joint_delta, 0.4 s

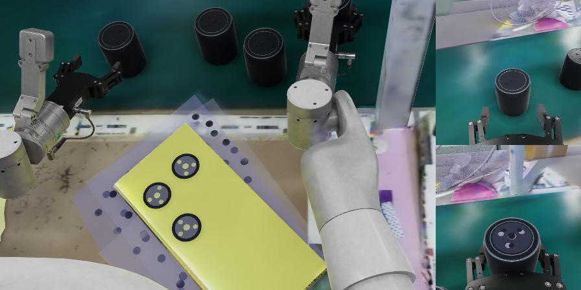R joints 17 11 -21 -73 22 9 -24, 641 -229 97, 96 -14 -26, -14 -99 0, 70. L joints -7 29 30 -92 -34 13 14, 554 163 93, 92 -22 -34, -23 -97 0, 70. Camera -19 -197 832, 48 16 -86, 6 -99 -15

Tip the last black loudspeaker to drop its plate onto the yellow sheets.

R408525492374490530471459 L500500500500500500500501
